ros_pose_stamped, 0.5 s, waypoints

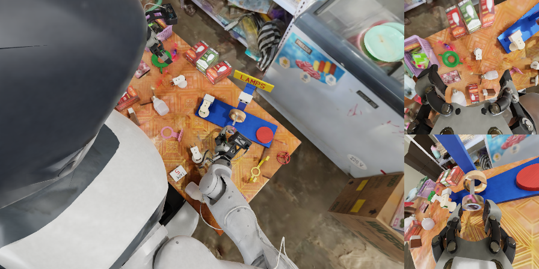R 390 -79 85, 83 47 -30, 28 -82 -50, 48. L 410 297 231, 44 -16 -89, -34 -94 0, 121. Camera 128 -177 925, 20 19 -96, 71 -71 1
right_pose: {position: {x: 0.3904, y: -0.0793, z: 0.0853}, orientation: {x: -0.807, y: 0.016, z: -0.509, w: 0.299}}
right_gripper: {position: 0.0481}
left_pose: {position: {x: 0.4103, y: 0.2970, z: 0.2313}, orientation: {x: 0.956, y: -0.168, z: 0.236, w: 0.043}}
left_gripper: {position: 0.1206}

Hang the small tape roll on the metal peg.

right_pose: {position: {x: 0.4180, y: -0.0695, z: 0.0834}, orientation: {x: -0.810, y: 0.012, z: -0.502, w: 0.304}}
right_gripper: {position: 0.0378}
left_pose: {position: {x: 0.4103, y: 0.2969, z: 0.2315}, orientation: {x: 0.956, y: -0.168, z: 0.236, w: 0.043}}
